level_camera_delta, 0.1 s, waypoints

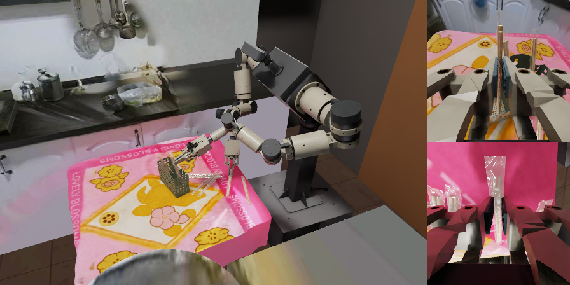R 92 1106 1328, -6 90 -44, 99 0 -14, 10. L -178 933 1203, -84 47 -27, -33 -5 94, 5. Camera 1125, 0 56 83, 100 0 0

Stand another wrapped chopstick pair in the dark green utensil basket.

R503499504500500500497 L500500500500500500517
